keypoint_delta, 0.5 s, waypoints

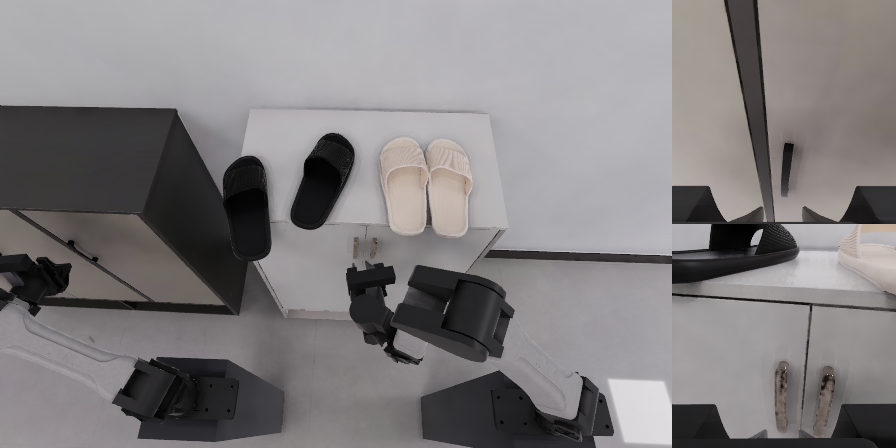R 46 845 325, -15 20 97, 99 -1 16, 27. L -705 908 348, -8 38 92, 100 -1 9, 33. Camera 736, -1 89 46, 100 1 0

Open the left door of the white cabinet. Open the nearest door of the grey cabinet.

R491512535492501498500500501 L496525542507500500498502500
